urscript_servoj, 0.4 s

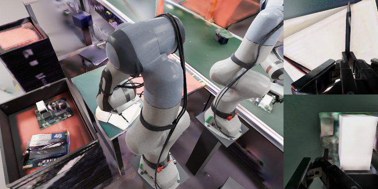R joints -66 9 -33 -159 20 166 -40, -91 -594 20, 0 0 -100, 98 21 0, 73. L joints -3 1 2 -166 0 168 -8, 343 226 30, 0 0 -100, -14 99 0, 9. Camera -248 475 940, 53 -37 -76, -56 -83 0
servoj([-1.1517, 0.1543, -0.5771, -2.7780, 0.3449, 2.9013, -0.7008]) # right
rq_move(43) # right
servoj([-0.0582, 0.0224, 0.0409, -2.8926, -0.0019, 2.9243, -0.1464]) # left
rq_move(229) # left

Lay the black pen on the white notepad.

servoj([-1.1474, 0.1369, -0.5851, -2.7861, 0.3338, 2.8992, -0.6941]) # right
rq_move(158) # right
servoj([-0.0582, 0.0263, 0.0371, -2.8892, -0.0037, 2.9243, -0.1463]) # left
rq_move(169) # left
